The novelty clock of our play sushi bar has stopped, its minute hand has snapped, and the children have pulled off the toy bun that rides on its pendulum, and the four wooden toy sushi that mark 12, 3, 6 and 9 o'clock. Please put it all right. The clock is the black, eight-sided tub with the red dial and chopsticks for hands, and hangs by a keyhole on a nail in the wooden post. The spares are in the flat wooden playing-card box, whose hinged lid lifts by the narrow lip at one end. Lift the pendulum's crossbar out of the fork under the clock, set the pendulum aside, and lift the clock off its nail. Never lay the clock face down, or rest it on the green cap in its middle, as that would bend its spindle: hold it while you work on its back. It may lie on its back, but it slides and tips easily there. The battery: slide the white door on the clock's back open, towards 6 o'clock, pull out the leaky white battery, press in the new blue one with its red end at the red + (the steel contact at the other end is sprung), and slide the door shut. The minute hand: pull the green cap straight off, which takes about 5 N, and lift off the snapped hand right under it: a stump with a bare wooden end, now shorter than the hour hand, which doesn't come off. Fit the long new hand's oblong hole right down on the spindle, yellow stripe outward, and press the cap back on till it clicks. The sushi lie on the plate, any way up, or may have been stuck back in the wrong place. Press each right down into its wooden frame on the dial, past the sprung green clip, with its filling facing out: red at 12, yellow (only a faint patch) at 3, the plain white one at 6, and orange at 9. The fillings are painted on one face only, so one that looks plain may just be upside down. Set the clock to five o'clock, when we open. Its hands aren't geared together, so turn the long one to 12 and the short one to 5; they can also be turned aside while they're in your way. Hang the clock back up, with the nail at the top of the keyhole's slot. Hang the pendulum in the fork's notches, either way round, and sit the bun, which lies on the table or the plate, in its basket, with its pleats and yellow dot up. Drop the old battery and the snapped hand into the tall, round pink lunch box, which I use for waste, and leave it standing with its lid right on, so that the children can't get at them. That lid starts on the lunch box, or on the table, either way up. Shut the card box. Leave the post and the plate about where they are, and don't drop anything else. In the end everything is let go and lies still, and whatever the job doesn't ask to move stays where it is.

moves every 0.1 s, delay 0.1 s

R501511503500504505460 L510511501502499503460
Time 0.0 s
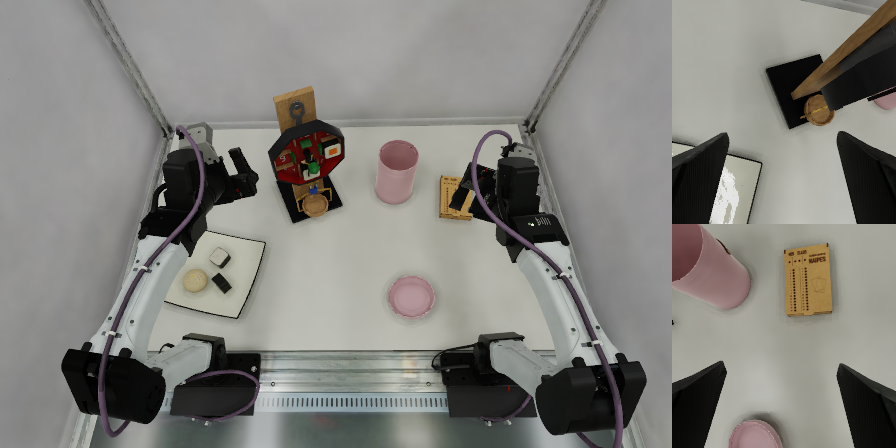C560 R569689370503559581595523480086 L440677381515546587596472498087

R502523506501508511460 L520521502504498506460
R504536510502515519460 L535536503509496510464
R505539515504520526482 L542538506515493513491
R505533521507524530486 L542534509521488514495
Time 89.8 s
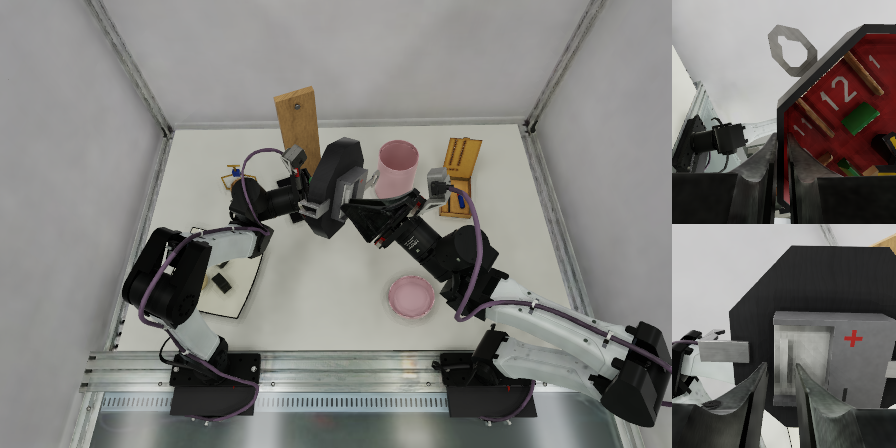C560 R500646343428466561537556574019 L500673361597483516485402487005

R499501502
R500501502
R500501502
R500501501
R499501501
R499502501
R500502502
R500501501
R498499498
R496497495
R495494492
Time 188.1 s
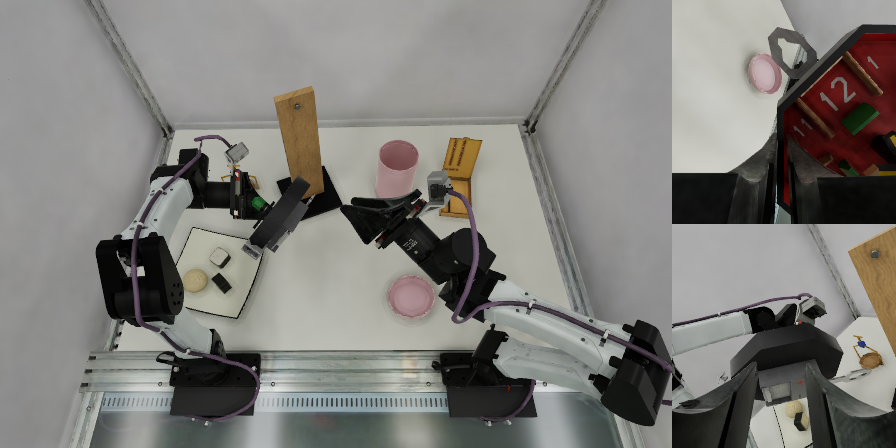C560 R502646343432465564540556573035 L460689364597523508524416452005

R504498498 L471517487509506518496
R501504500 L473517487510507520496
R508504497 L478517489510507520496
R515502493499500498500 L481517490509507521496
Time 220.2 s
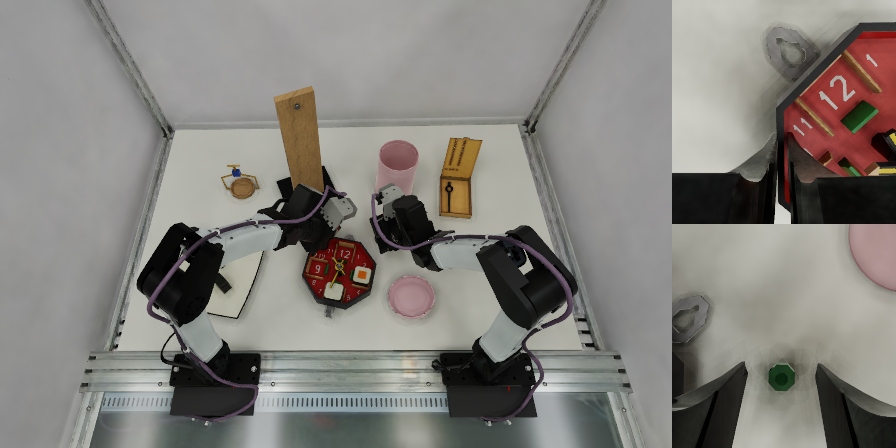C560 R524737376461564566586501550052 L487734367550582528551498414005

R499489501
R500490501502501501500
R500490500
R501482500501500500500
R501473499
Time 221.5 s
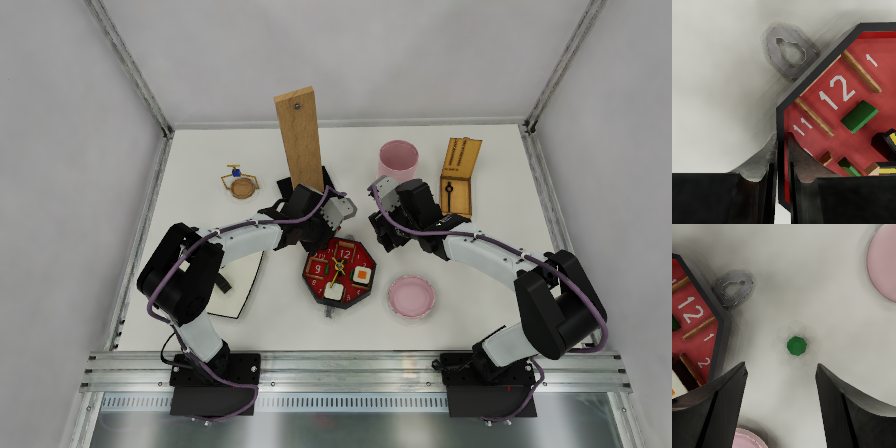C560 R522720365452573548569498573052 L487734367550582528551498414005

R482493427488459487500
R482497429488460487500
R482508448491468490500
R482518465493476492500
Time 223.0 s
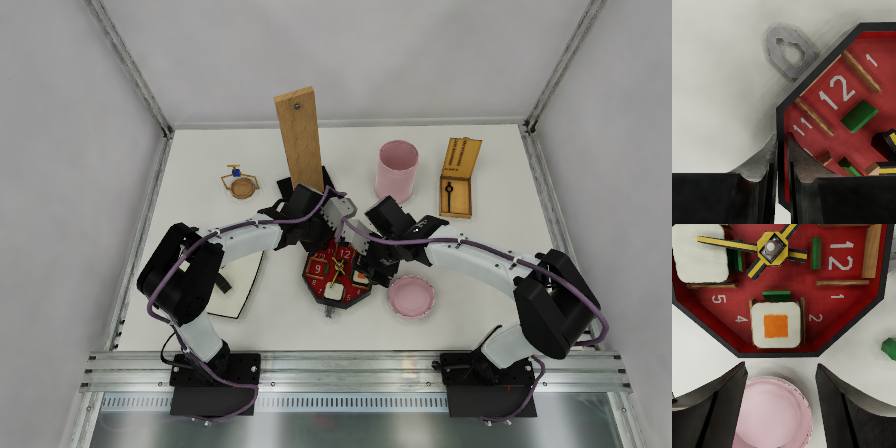C560 R513724343450586512528503596052 L487734367550582528551498414005

R497495496
R497495496
R497495496
R497495496
R497495496
R497495497
R498495498
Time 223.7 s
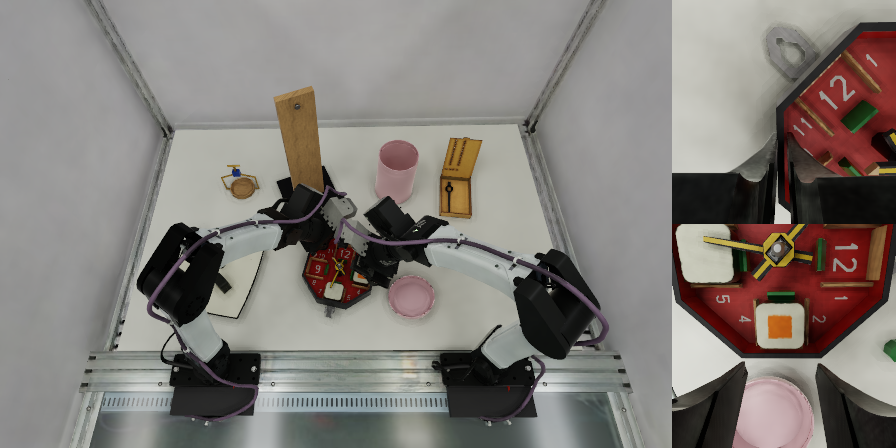C560 R513724342450586511526503596052 L487734367550582528551498414005

R499497499
R500498499
R500498500
R500498500
R500498500
R500498500
R500498500
R500498500
R500498499
hold
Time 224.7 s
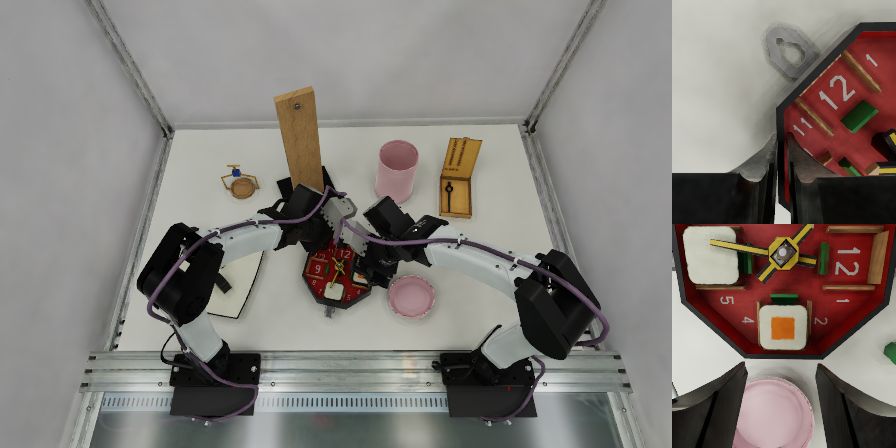C560 R512723342449586511526503597052 L487734367550582528551498414005

hold
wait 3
R497506500
R495510501500500498500
R493513502501499498500
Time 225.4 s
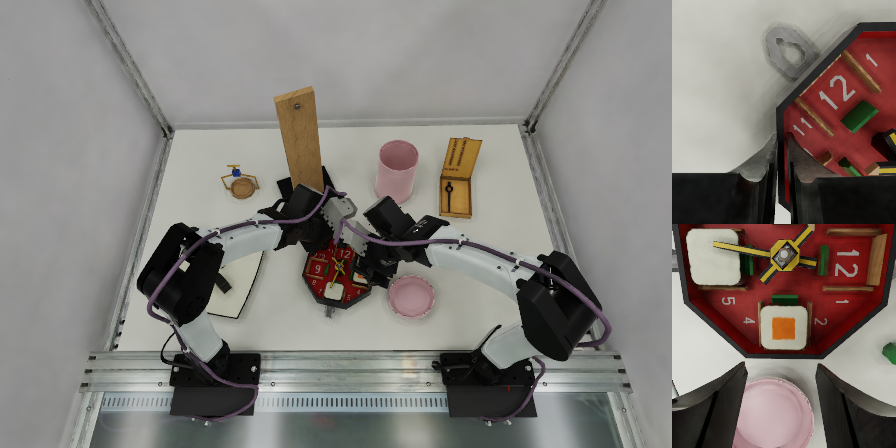C560 R512723342449585511525503597052 L487734367550582528551498414005

R493515504501500497500
R495514506501501497500
R495513508502502498500
R495512509502502498500
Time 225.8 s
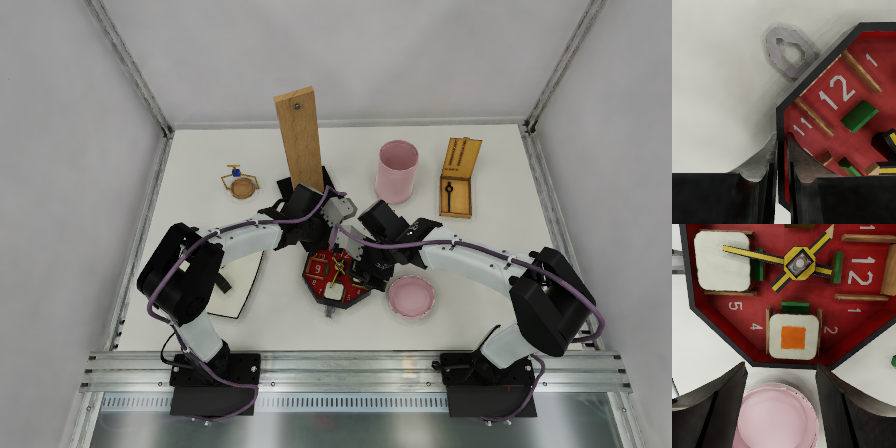C560 R510725340450586508522504597052 L487734367550582528551498414005

R494513509503502499500
R495514508502502498500
R497511508502502498500
R499510507502503498500
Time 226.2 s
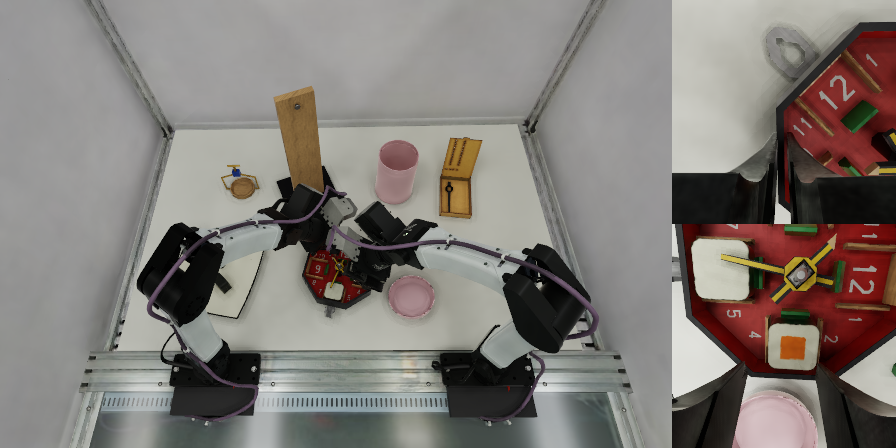C560 R509727341450586508521503598052 L487734367550582528551498414005

R500509507502503498500
R500508507502503498500
R501508507502503498500
R501508507501503498500
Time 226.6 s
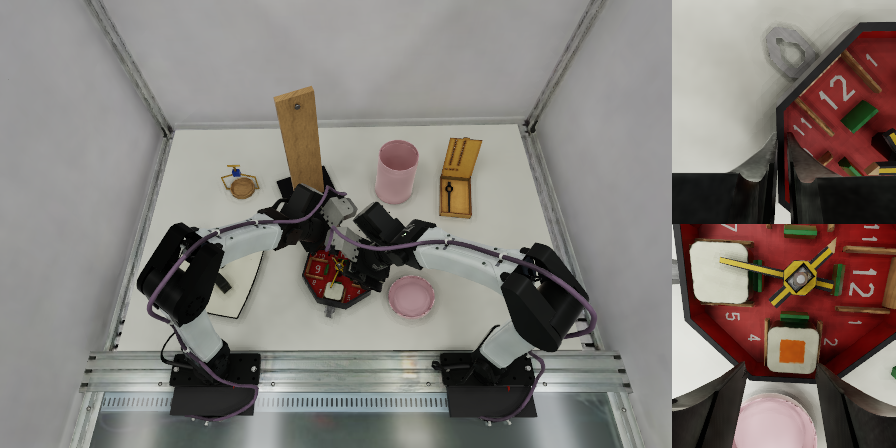C560 R508727341450586509521502598052 L487734367550582528551498414005

R501508506501503498500
R501508506501503498500
R501508506501503498500
R501508506501503498500
R501508506501503498500
R501507506501503498500
R501505504
R501502503
R501501502
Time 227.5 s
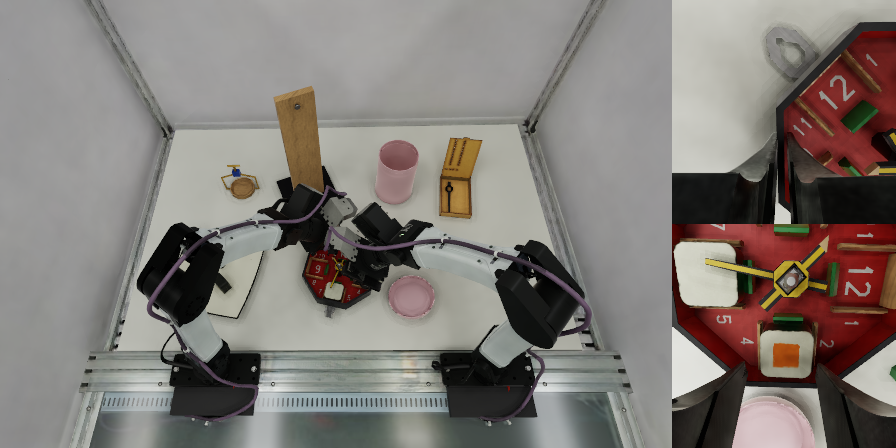C560 R508729342451587510523501597052 L487734367550582528551498414005

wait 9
R500504500
R498507500
R497508501
R497510501
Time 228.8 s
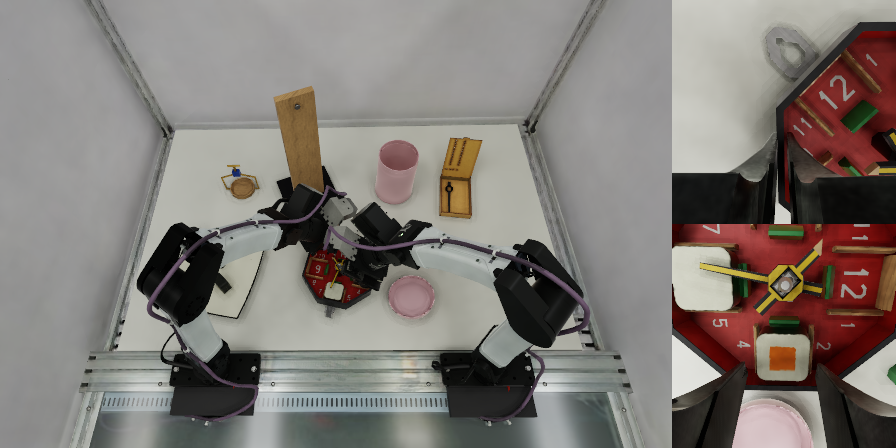C560 R508729343451587511524501597052 L487734367550582528551498414005

R497510500
R496509500
R497506499
R498504499
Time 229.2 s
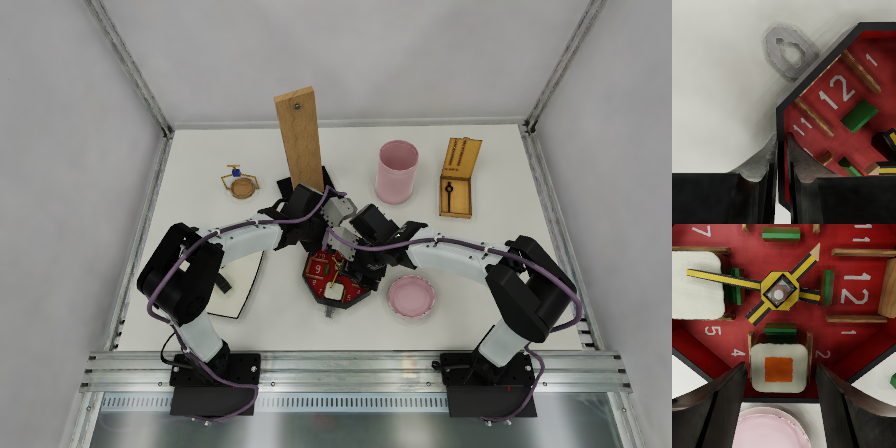C560 R507732344452587511525501597052 L487734367550582528551498414005

R499502498
R499501497
R500502497
R500502497
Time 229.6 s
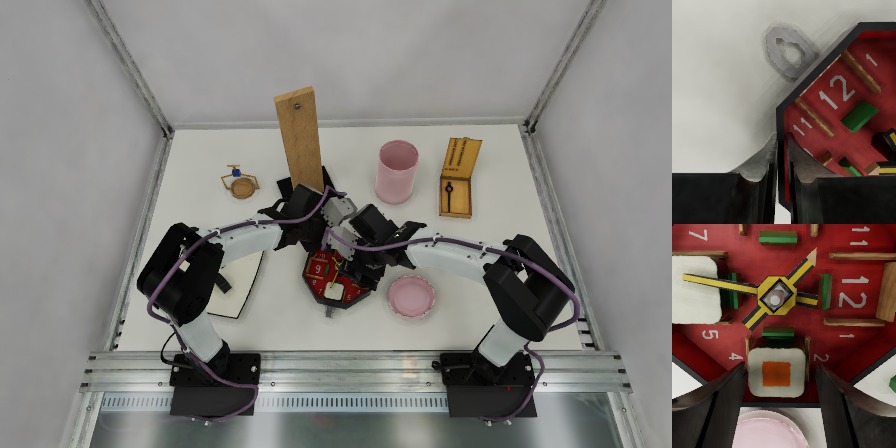C560 R507732344451587512525501597052 L487734367550582528551498414005

R500502496
R500502496
R500502496
R500502496
R500502496
R500501497
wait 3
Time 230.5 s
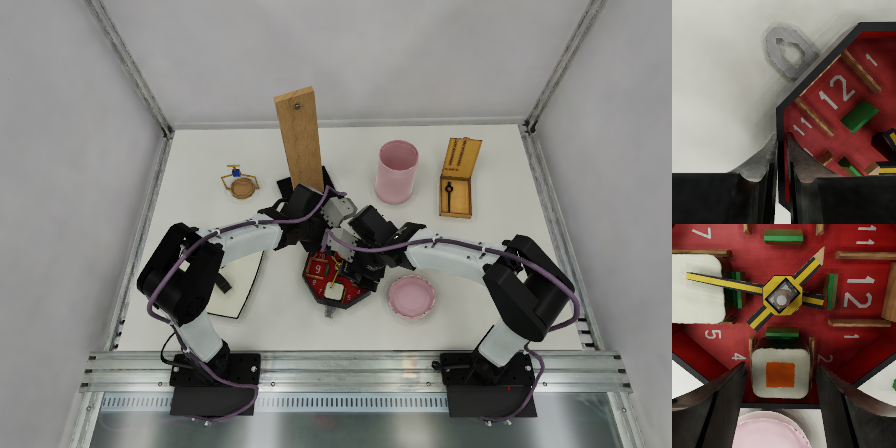C560 R507733344452587511524501597052 L487734367550582528551498414005

R500500500500501500460
R500500500500501500460
R500500498499500500460
R500500499499500500460
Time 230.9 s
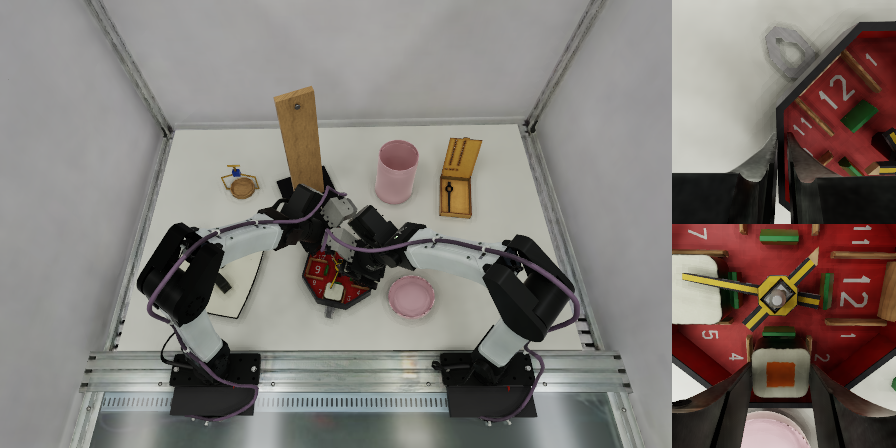C560 R507733344452587512525500597041 L487734366550582528551498414005

R500500499499500500460
R500500499499500500460
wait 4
R500499499
R500498499
R495486503502500503490
R490473508505500506490
R490474508505500506490
R491475507504500506490
R491477507504500506490
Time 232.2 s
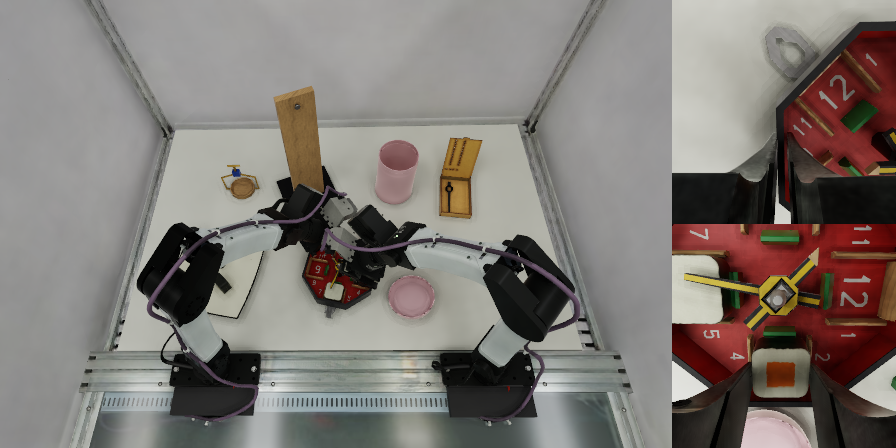C560 R507732344452587512525501597041 L487734366550582528551498414005

R492478506504500505490
R492478506504500505490
R493479505504500505490
R493479505504500505490
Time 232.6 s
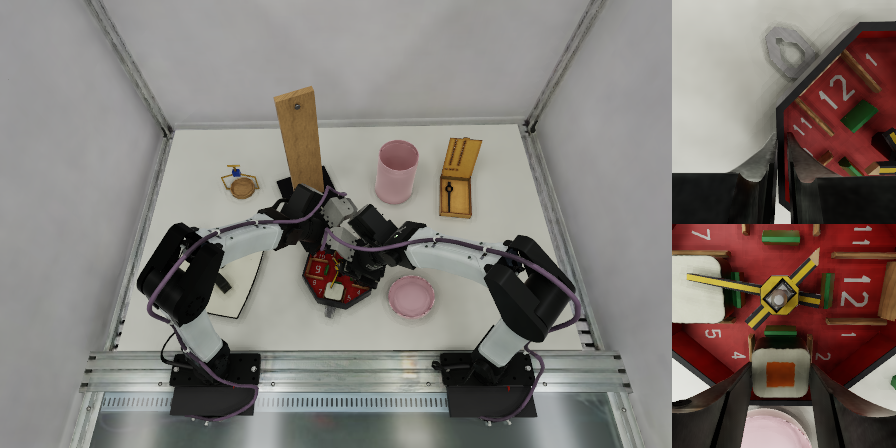C560 R507732344452587511525501597041 L487734367550582528551498414005

R494479505503500504490
R494479504503500504490
R495479504503500504490
R495480504503500504490
R495480503502500503490
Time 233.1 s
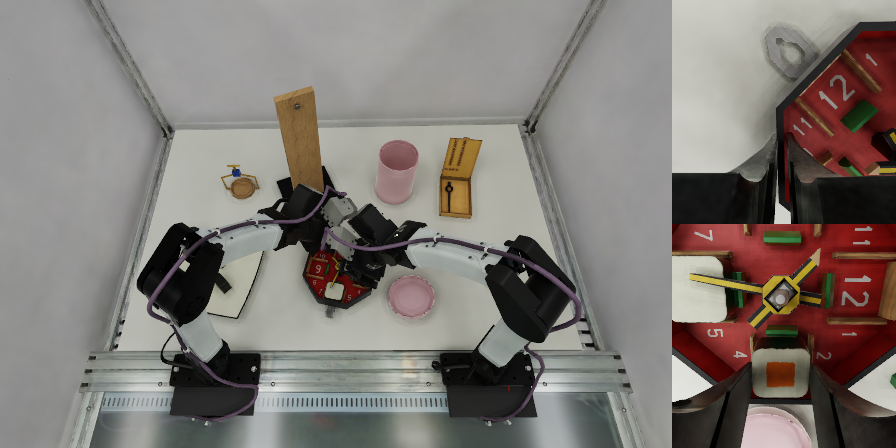C560 R507731344452587511525501597041 L487734367550582528551498414005

R496480503502500503490
R496481502502500503490
R497482502502499503490
R497483502502499502490
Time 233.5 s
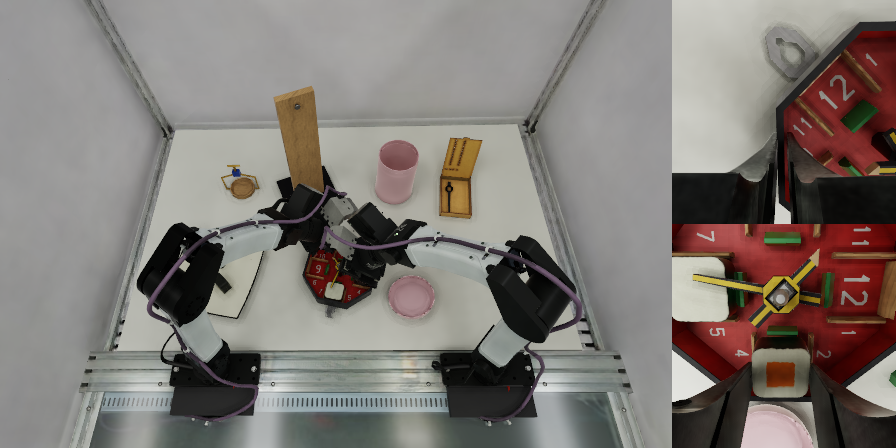C560 R507730344453587511525501597041 L487734367550582528551498414005

R498481501
R498480501
R499479500501499502490
R499478500
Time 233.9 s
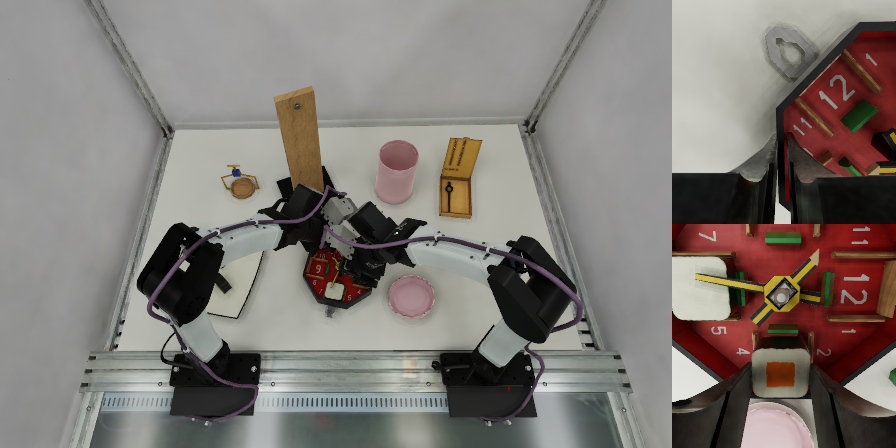C560 R507729343453588511525502597041 L487734367550582528551498414005

R498476501
R498475501
R497477502502499503490
R497480502502499503490
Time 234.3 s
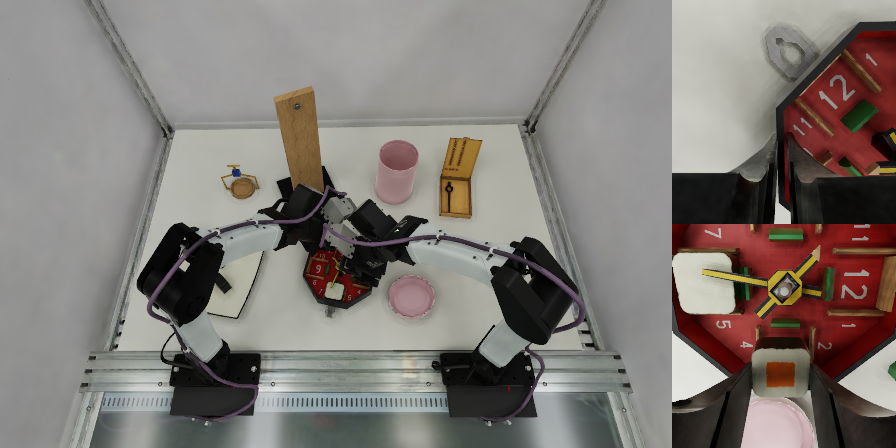C560 R508727343454588510525503597041 L487734367550582528551498414005

R496482502502499503490
R496484502502499503490
R496484503503499503490
R496484503503499503490
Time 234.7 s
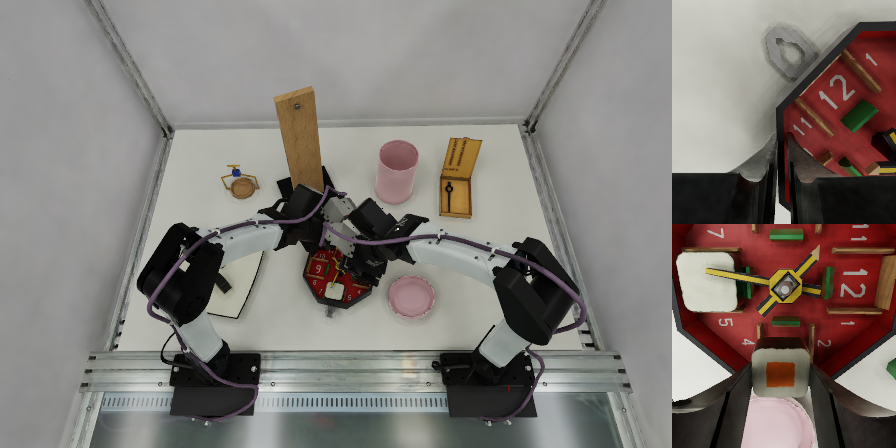C560 R508727343454588509525503597041 L487734367550582528551498414005

R496484503503499503490
R496484503503499503490
R496484503503499503490
R496484503503499503490
R496486502503499503490
R497490502502499503490
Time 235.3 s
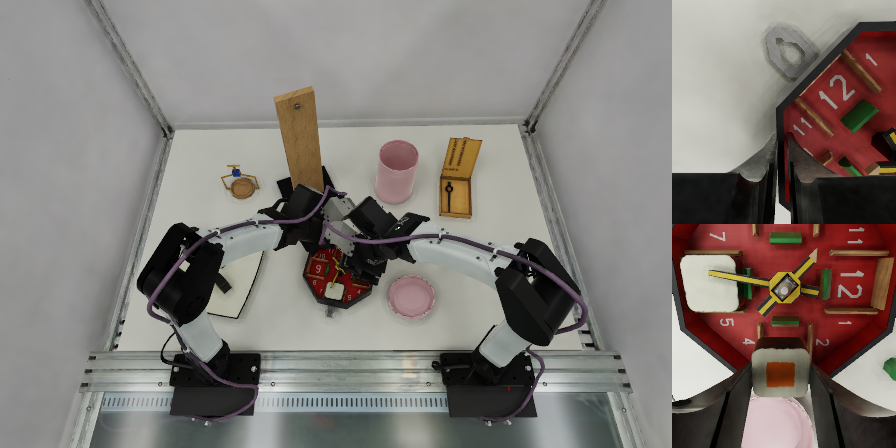C560 R507724343453588511525502597041 L487734367550582528551498414005

R499496500
hold
hold
hold
L499501499500500500523
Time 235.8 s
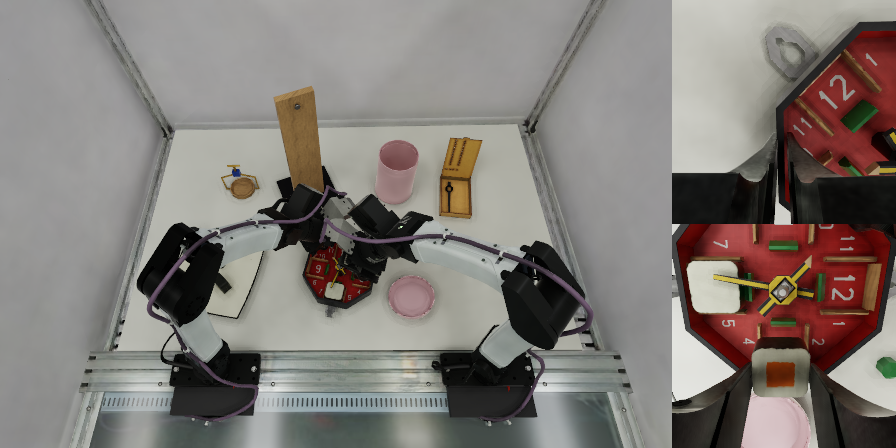C560 R507723344452587512525501597041 L487734367550582528551498414005

L500501500500500500523
L500501500500500500520
L500501500
L500501500
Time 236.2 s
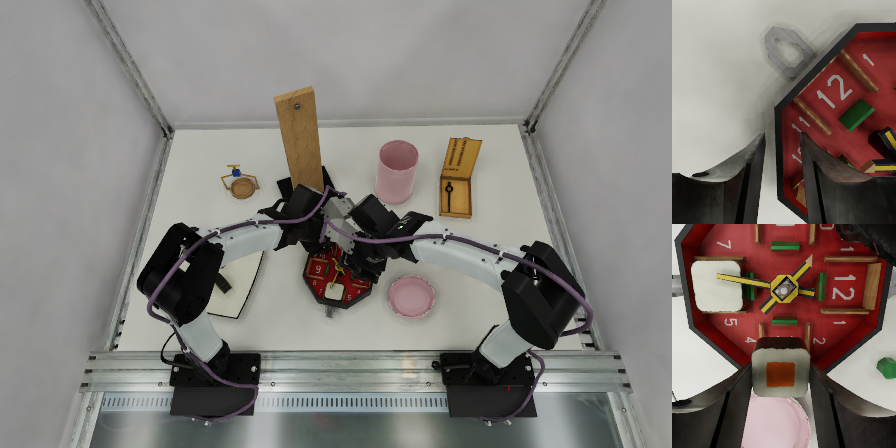C560 R507723343452587511525501597041 L487734367550582528551498414027

L500501500
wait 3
L503494505502501499500
L506487510504501498500
L506487510503501498500
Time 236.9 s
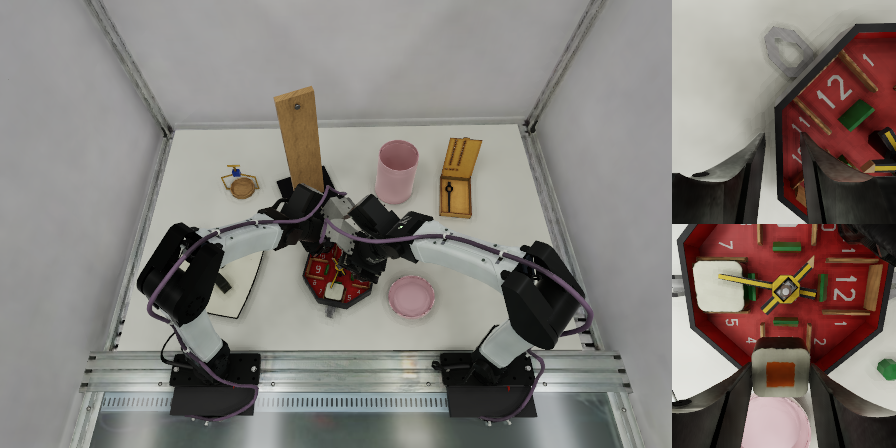C560 R507722343451587511524501597041 L487733367551581529551498414027

L503491506
L499497501
L497501497
L497501497
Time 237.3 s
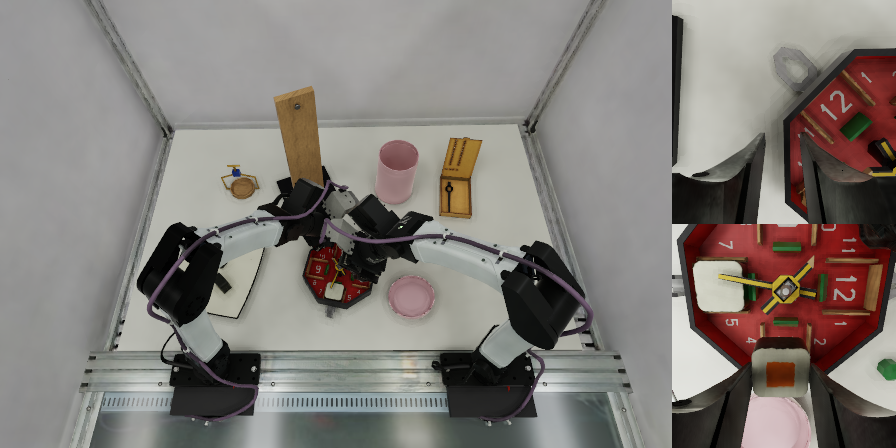C560 R507722343451587511524501597041 L489730370552579531551500414027

L496501496
L496501496
L495501496
L495501496498500501500
L495501495
L493492497
L492483499
L491472501498501502500
L491463504
L472469502496499505500
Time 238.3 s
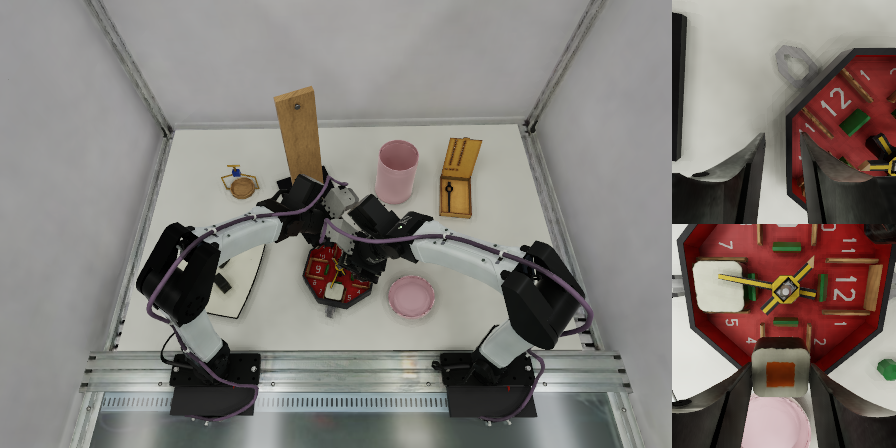C560 R507723343451587511524501597041 L489726371551580530552499415027

L451482497491497510500
L430493487488495514500
L419499479486495517500
R500489500 L417496468486497517500
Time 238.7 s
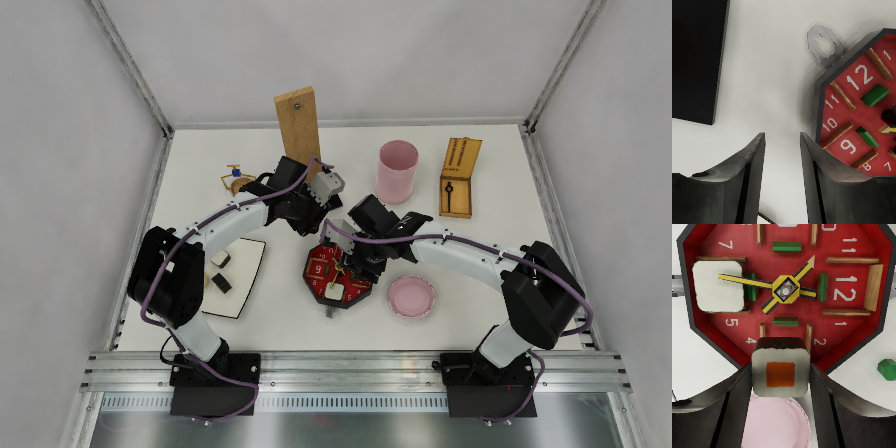C560 R507723343451587511524501597041 L477721373545585529557498418027

R500479500 L417494462487498516500
R497459501 L417494457487498517500
R493439503 L417496452486498517500
R484427505 L419501444484498518500
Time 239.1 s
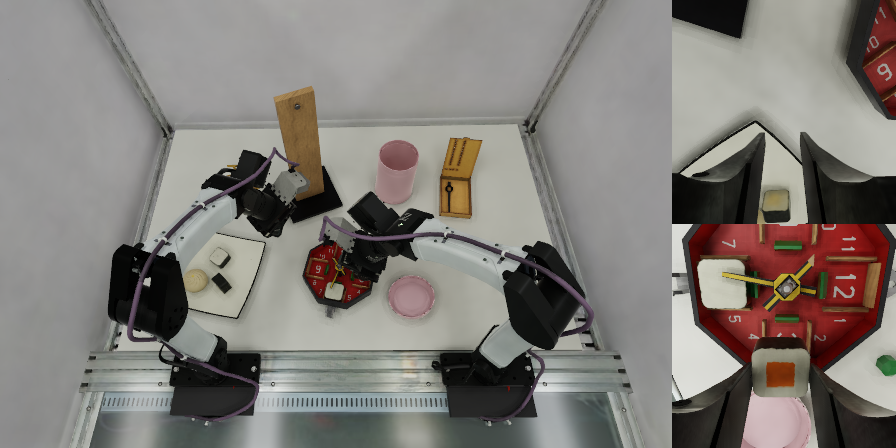C560 R506718344452587511524502597041 L455716369534591525564498423027

R480427503 L421504438482498518500
R469448501497500496490 L425508432481498519500
R460474502495501493490 L430510428480497519500
R457517503493502490490 L449524438482499517500
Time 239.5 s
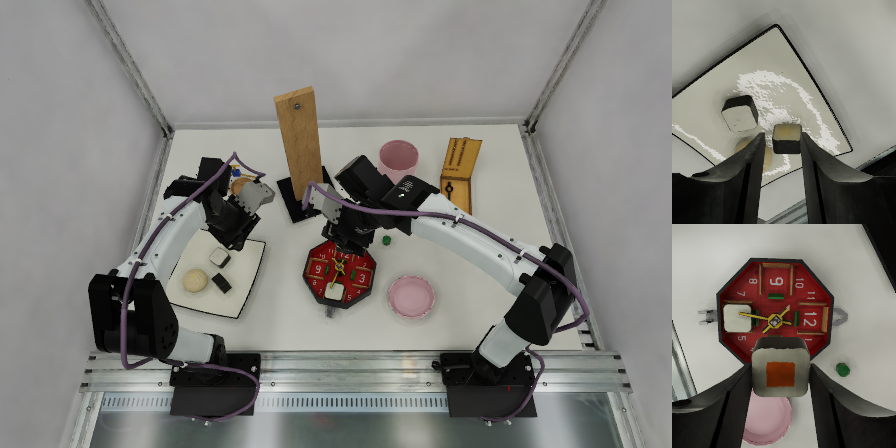C560 R495693348445582515522497598041 L433714357520596519569500428027

R459546504494503490490 L467536450484500514500
R470564505496503492490 L482533466487502509500
R473568509499504496490 L489523478491503506500
R481561509502504499490 L492510489496503504500
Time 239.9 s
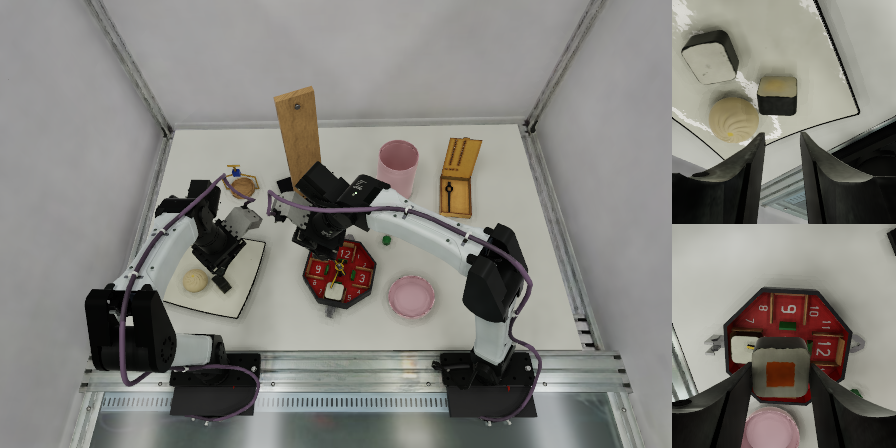C560 R483708349452588507521503598041 L424721345510599508571498430027

R485555509503503501490 L493509491496502504500
R488534508503503502490 L493509488495502504500
R489516507504502502490 L493509487495502504500
R490504507503502502490 L494509486494502503500
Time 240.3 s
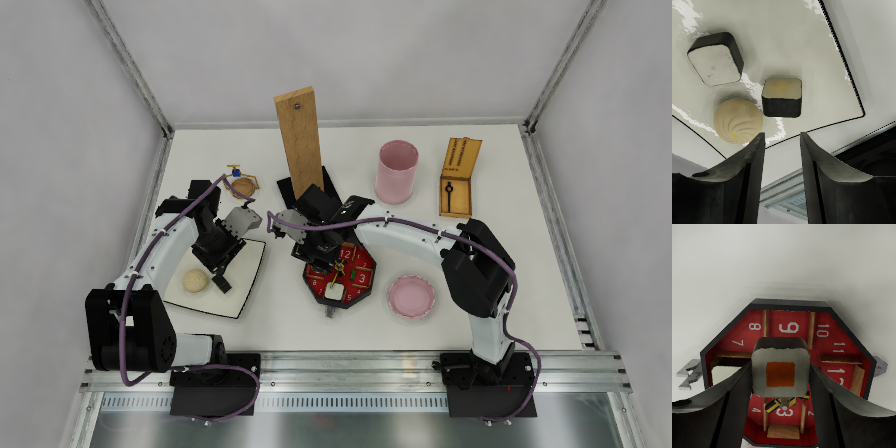C560 R481722349453588508522503598041 L424721346509599509571500430027

R493502505503502501490 L494509486494502503500
R496503503 L494508486494502503500
R497504502 L494508486494502503500
R498504501 L494508486494502503500
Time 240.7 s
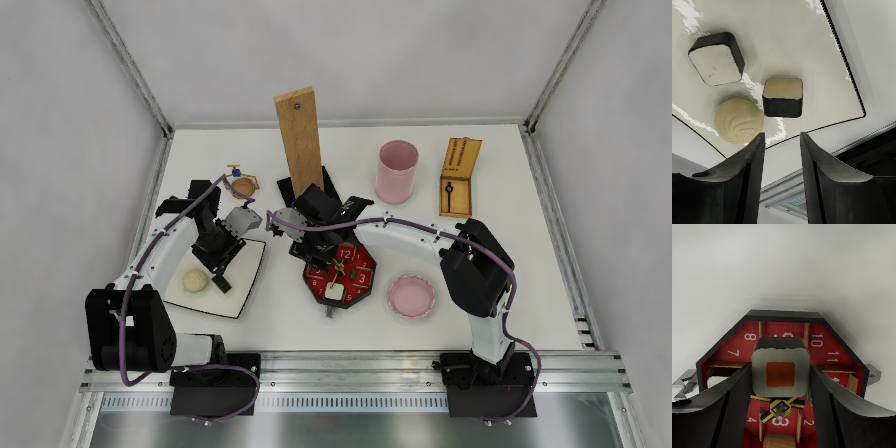C560 R480721350451586510522501598041 L424721346509599509571500430027

R499505501500502498490 L494508486494502503500
R499505500 L494508486494502503500
R499505501 L495508487494502503500
R499505501 L496505489495501502500
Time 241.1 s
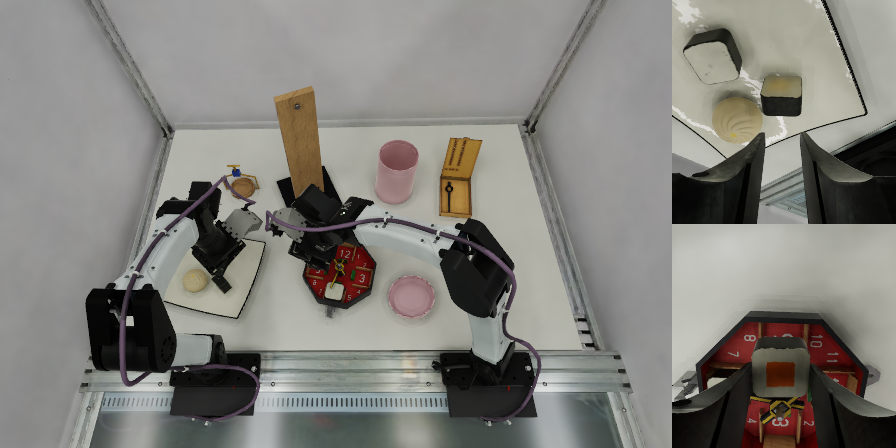C560 R480721350451586510522501598041 L423722345507599507570500429027

R499505501 L497503492497501501500
R499504501 L499502494
R499504501 L499502495
R499503501 L499501495
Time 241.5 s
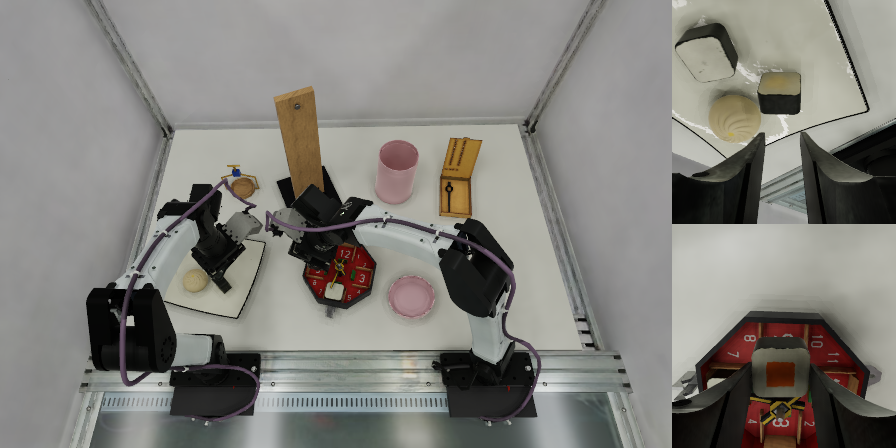C560 R480722350451587510522502597041 L422723344507600506569500428027

L499500495
L499500495
L499500495
L499500496
L499500496
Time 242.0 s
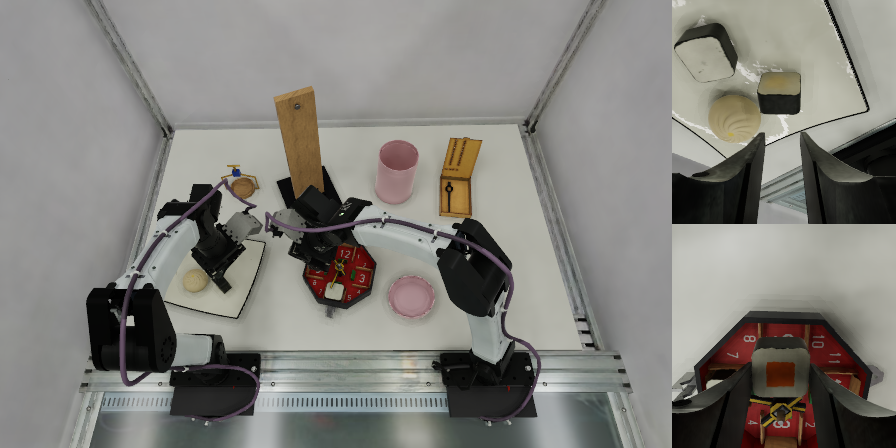C560 R480723350452587510523502597041 L422723344507600506569500428027

R499498501 L499500496
R499497501 L499500496
R500498500 L499500496
L499500496
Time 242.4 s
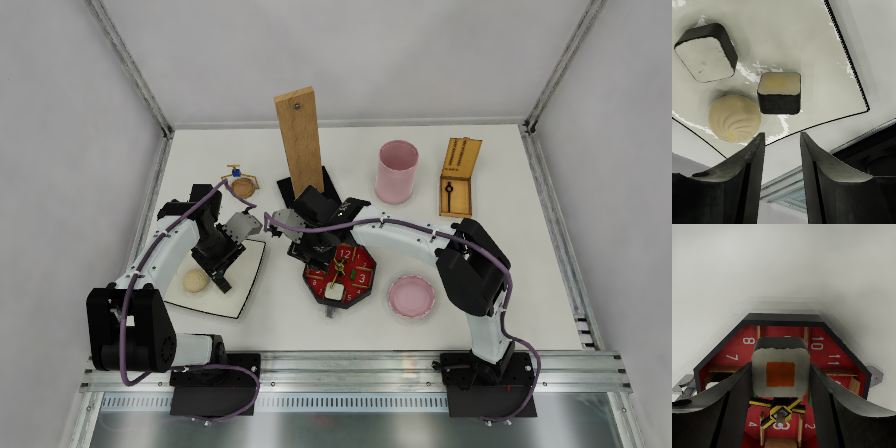C560 R479723351452587510523501597041 L422723344507600506569500428027

L499501496
L499500497
L499500497
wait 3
R501504499
R501507500
R501510500501500500490
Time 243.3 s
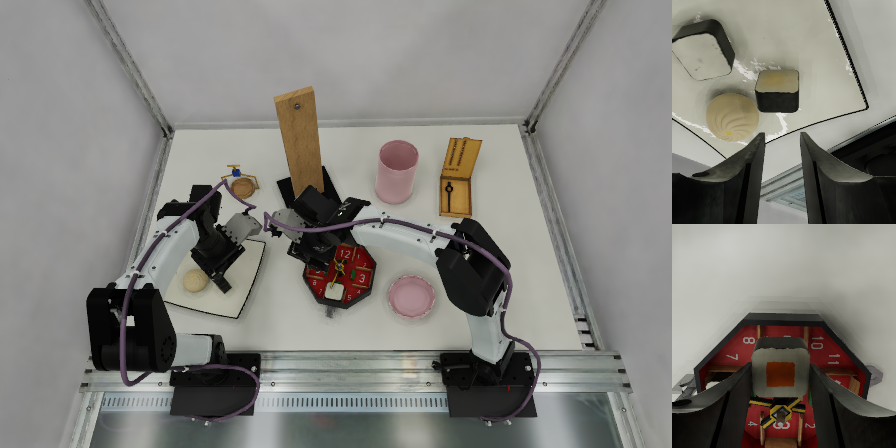C560 R479723351452587510523501597041 L422723343507600505569499428027

R501512500
R501515500
R501517499
R501518499
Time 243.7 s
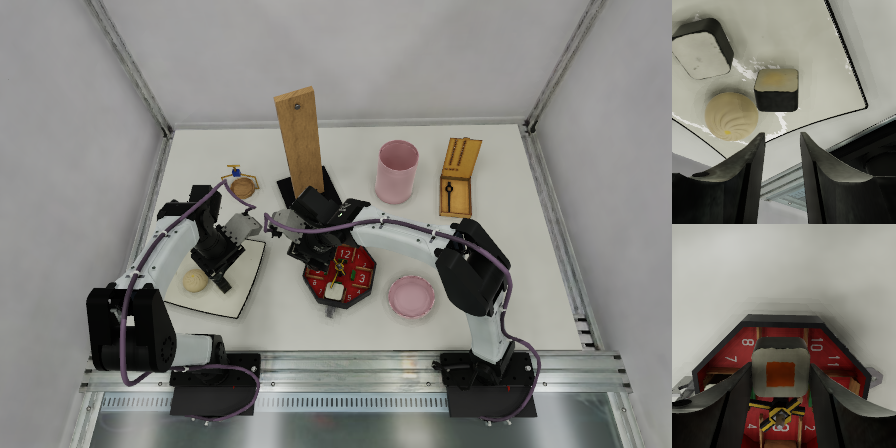C560 R479724351452587511523501597041 L422723343506600505569499428027

R501516499
R501513499
R501511499
R502510499
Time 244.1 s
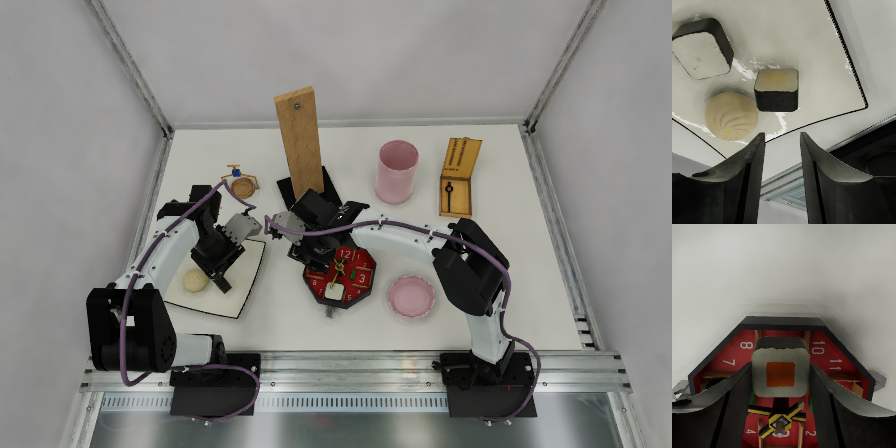C560 R479725351452587511523501597041 L422723343506600505569499428027

R502510499
R502510499
R502510498
R502510498
R503510498
R503510499
R503510499
R503510499
R503510499
R503510499
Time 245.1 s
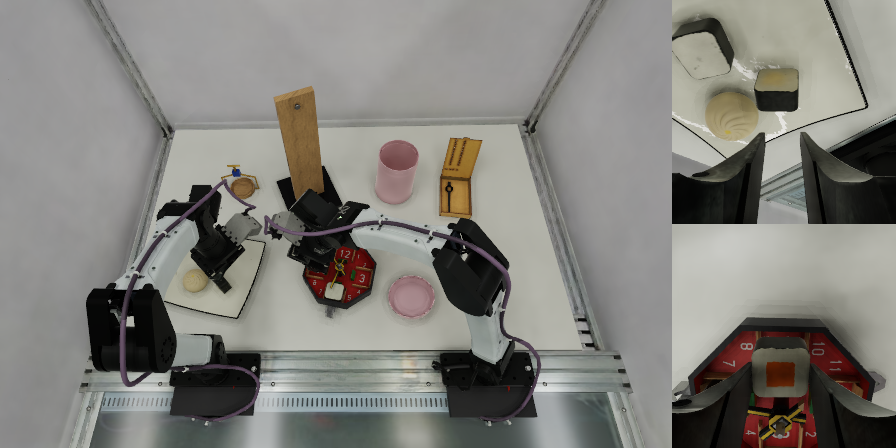C560 R479725351452587511523500597041 L422723343507600505569499428027

R503509499
R501505500
R499502501
hold
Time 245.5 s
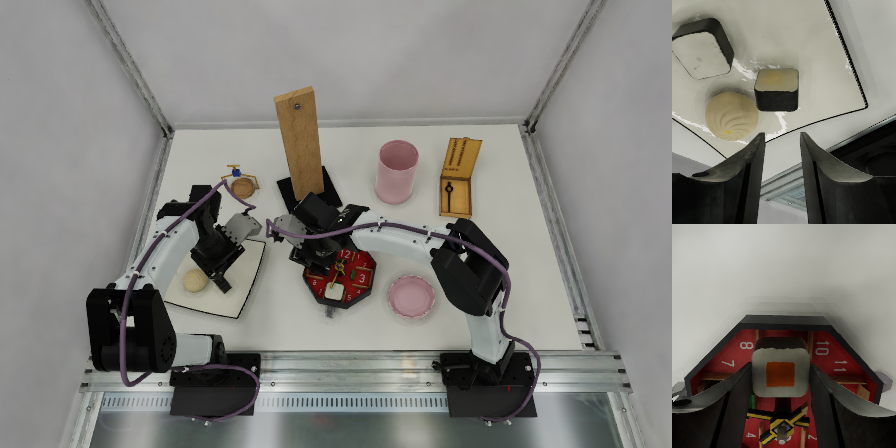C560 R479727350452587511523501597041 L422723343506600505569499428027

hold
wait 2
R501503502500501500490
R502505504
R503505504
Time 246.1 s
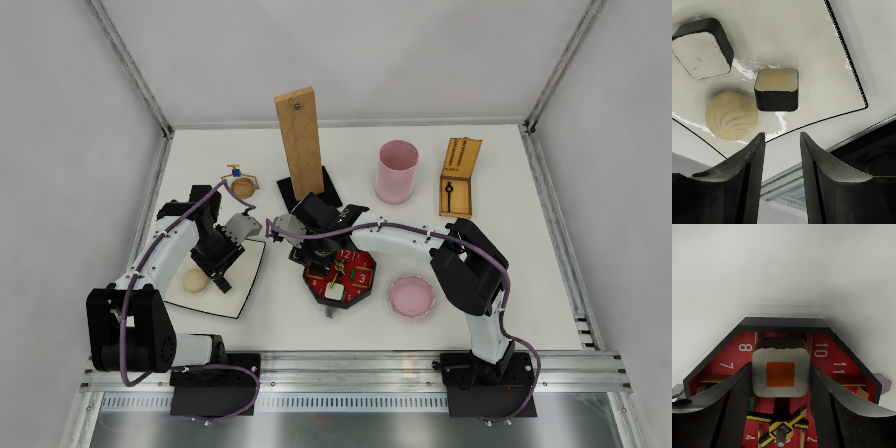C560 R479728350452587511523501597041 L422723343506600505569499428027

R503504504
R502502503
R501500503
R501500502
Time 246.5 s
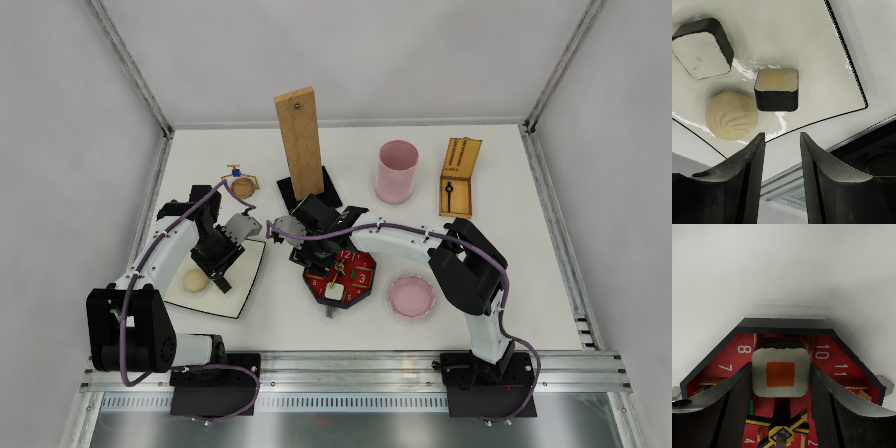C560 R479729350452587511523501597041 L422723343506600505569499428027

R501500502
R502500502
R502500502
R502500502
R502500502
R502500502
R502500502
R502500502
R502500502
R502500502
R502500501
R501500501
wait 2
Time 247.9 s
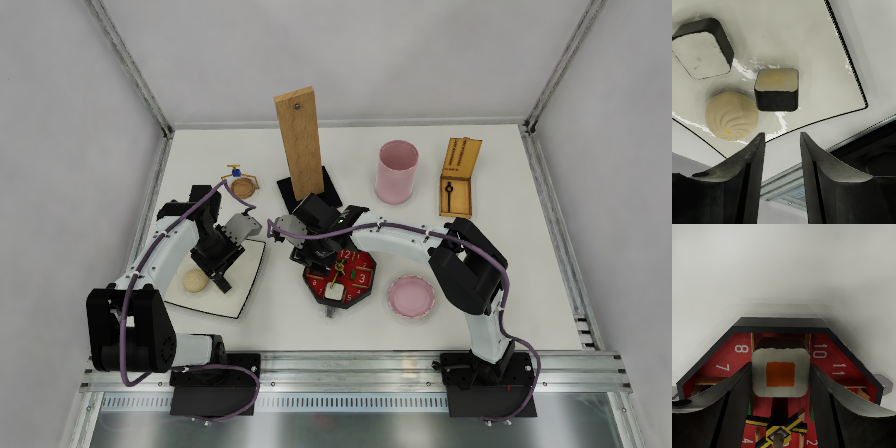C560 R480729351452587511524501597041 L422723343506600505569499428027

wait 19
R499503500
R499507500
R499511499
R499514499
R500512498
R501513498
R501513498
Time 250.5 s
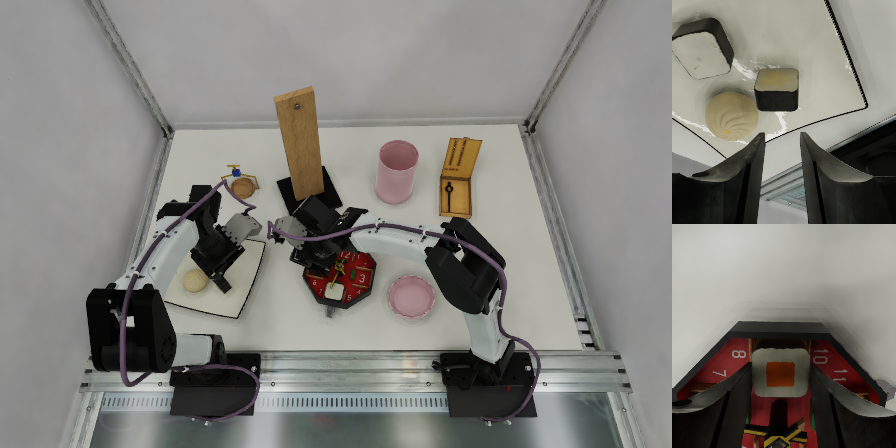C560 R479731351452587511524500597041 L422723343506600505569499428027

R501513497
R502513497
R502512497
R502512497
